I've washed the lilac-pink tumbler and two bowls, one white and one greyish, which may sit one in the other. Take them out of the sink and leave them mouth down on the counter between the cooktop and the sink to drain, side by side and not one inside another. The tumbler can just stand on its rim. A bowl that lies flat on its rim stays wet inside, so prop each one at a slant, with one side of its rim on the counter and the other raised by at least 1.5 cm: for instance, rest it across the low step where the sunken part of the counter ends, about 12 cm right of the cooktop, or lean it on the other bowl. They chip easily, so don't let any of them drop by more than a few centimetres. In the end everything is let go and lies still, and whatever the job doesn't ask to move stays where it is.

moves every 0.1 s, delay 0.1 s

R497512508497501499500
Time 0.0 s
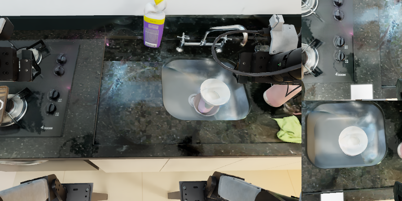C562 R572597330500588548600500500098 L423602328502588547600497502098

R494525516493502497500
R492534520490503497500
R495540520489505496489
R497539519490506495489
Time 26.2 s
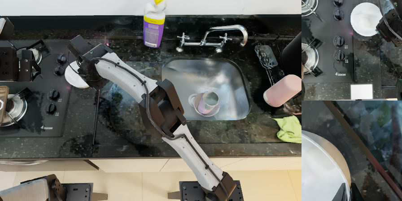C562 R450666360469592523570539440006 L423602328502588547600496502098

R499465502505500505494
R498465503505500505495
R498465503505500505494
R498465503505500506495
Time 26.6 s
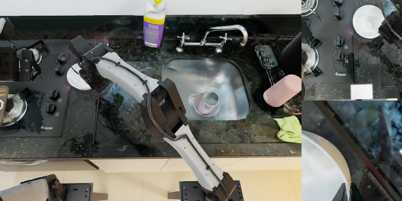C562 R452665359470593522571537440006 L423602328502588547600496502098

R498467503505500505494
R497472504504500505494
R498483503503500503494
R498495502
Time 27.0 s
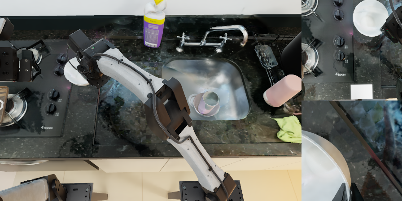C562 R451658359467591525569542441006 L423602328502588547600496502098

hold
hold
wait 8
R501500501502493497495
R502499502505485495495
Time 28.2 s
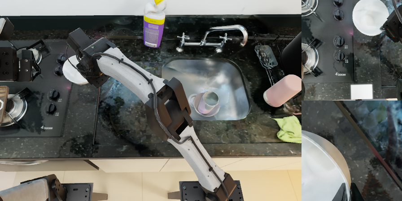C562 R451657360466590526569543442006 L423602328502588547600496502098

R502497503507479493495
R503496504508475492494
R503495505509474492495
R503499504509473491495
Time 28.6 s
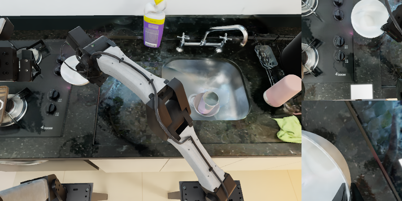C562 R451654360466590526580543458006 L423602328502588547600496502098

R503502503509472491495
R503500504509472491495
R504499505509472491495
R504498505509473491494
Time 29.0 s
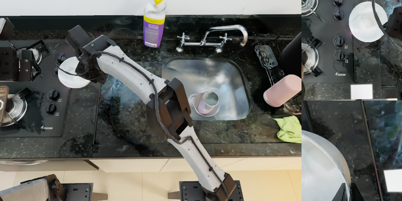C562 R451653360466590525591539484006 L423602328502588547600496502098

R505500506509473491495
R506502506508473491494
R506502506508473490494
R505501507508473491495
